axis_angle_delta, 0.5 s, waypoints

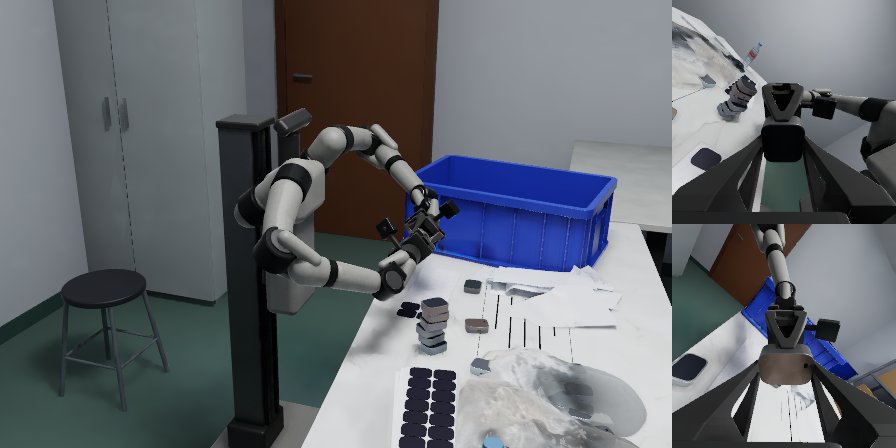R 388 6 194, 0 100 0, 71 0 70, 57. L 389 23 196, 1 -100 0, -70 -1 71, 46. Base. Camera 743 -1685 871, -31 89 -34, 95 33 0

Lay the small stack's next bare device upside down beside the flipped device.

right rotation: -0.04 -0.78 0.62 0.1; gripper: 8.3
left position: 0.0 0.0 0.1; rotation: -0.86 0.15 0.49 0.1; gripper: 0.0
base: 0.0 0.0 0.0
